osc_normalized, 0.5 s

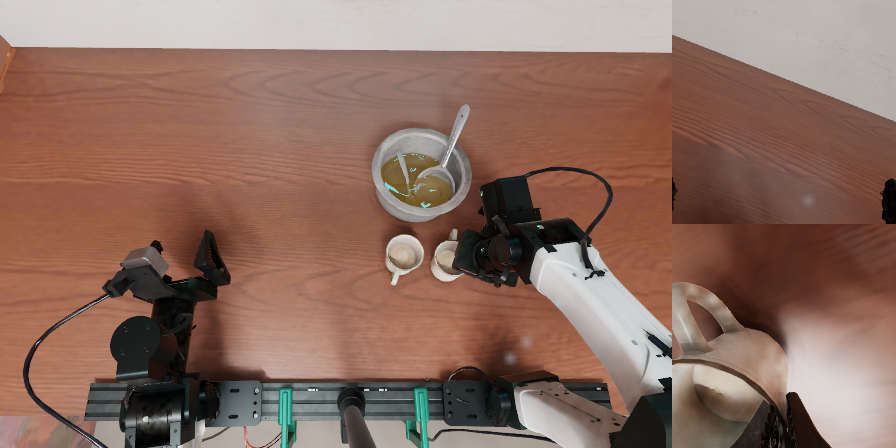R 236 -214 70, 14 4 -99, -34 -94 -8, 6. L 242 270 171, 99 3 -15, 8 -94 34, 95. Camera 65 35 785, 32 -1 -95, 0 -100 1

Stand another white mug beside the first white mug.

[-0.002, 0.000, -0.013, -0.008, -0.006, -0.003, 1.00, 0.000, 0.000, 0.000, 0.000, 0.000, 0.000, -0.99]
